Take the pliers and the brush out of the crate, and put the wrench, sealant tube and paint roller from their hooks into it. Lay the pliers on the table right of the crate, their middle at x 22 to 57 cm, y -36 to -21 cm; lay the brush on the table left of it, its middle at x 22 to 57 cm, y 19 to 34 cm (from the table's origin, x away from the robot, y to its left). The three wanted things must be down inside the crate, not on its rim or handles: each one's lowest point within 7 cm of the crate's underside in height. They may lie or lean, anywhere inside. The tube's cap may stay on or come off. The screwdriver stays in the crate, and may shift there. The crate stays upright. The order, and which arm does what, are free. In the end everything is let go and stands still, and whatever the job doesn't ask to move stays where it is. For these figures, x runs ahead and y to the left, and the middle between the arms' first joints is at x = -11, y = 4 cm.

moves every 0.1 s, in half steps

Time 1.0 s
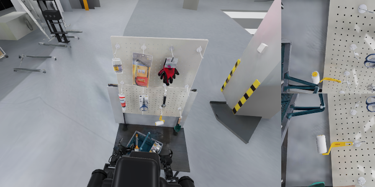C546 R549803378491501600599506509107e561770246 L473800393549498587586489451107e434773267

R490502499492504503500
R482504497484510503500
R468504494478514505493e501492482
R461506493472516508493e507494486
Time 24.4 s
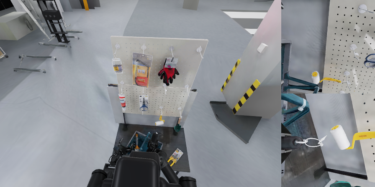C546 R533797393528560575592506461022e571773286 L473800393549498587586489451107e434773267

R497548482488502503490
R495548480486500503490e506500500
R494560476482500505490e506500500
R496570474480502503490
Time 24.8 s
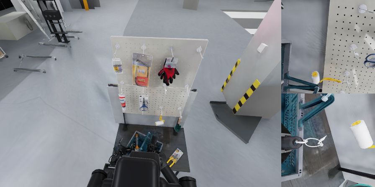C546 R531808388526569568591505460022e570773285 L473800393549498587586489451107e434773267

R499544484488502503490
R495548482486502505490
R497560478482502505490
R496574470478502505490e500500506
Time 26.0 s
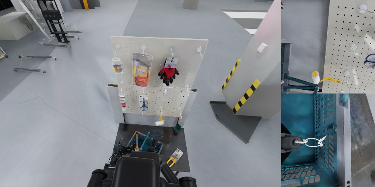C546 R530836380521588543589501455021e568773288 L473800393549498587586489451107e434773267

R508514503494502500490
R504514502494500502490
R504514502494502502490
R506514502
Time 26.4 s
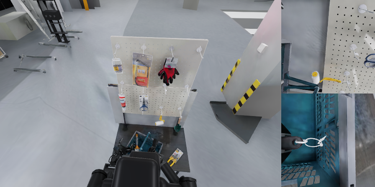C546 R531839380521590539589499454021e570772291 L473800393549498587586489451107e434773267

R502510502496502500490e511494517
R500506500498500500517e513494515
R504500504500498498517
R504500502500500500515
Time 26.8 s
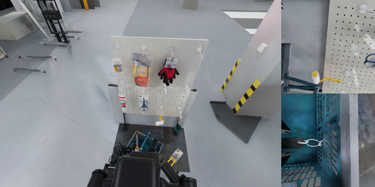C546 R531840380520590538589499454035e571772293 L473800393549498587586489451107e434773267

R502500502500500500505
hold
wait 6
R498474494
R495446488
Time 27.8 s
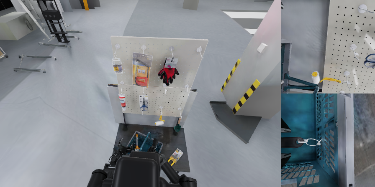C546 R531837379521590538589499454037e572771293 L473800393549498587586489451107e434773267

R492426499510496497500
R495422508518492497500
R497410518528486494500
R502402524534484492500
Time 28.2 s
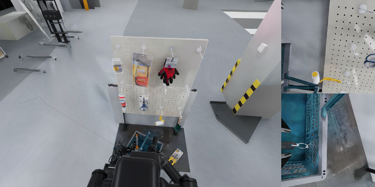C546 R531819382521583552591502460037e577771291 L473800393549498587586489451107e434773267

R504404532534482494500
R509408538534480494500
R517414547536482492500
R522418553536482494500
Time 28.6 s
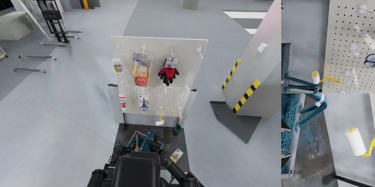C546 R533804389517569571596506472037e585768291 L473800393549498587586489451107e434773267

R528426556534480496506
R534430562534480494506
R536434562534482494507e540476503
R536436562534482494500e536478502
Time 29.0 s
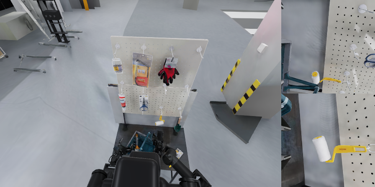C546 R538788403505546588599508490044e595762293 L473800393549498587586489451107e434773267

R536440560534482494500
R538444562532482494500
R538446562532480494500
R538446562534482494500
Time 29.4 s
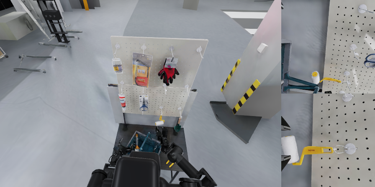C546 R545777415492524597600505507045e602758294 L473800393549498587586489451107e434773267

R534456562530484496500
R526464562524486496500
R521476545516494497500
R507486544508498497500
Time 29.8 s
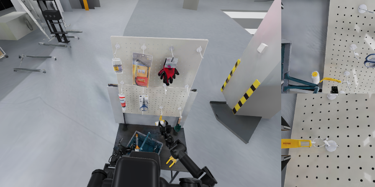C546 R550771425485511598599501515045e602756297 L473800393549498587586489451107e434773267

R495496546
R493496547504498500500
R494498534
R496500526
